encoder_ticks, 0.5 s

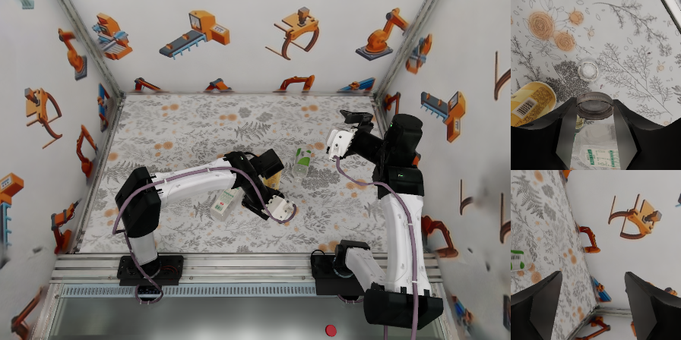R joints -6 52 62 -29 -47 -72, 303 -245 352, 73 64 -23, 49 -26 84, 67. L joints -61 105 84 -54 20 69, 168 -50 105, -19 -40 -90, -77 63 -11, 38. Camera -168 -19 944, 49 -1 -87, -1 -100 1
1976,2643,2756,1720,1518,1223,67,1359,3246,3007,1432,2272,2835,38

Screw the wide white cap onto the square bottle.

2017,2582,2637,1835,1487,1214,67,1486,3076,2879,1582,2489,2750,34
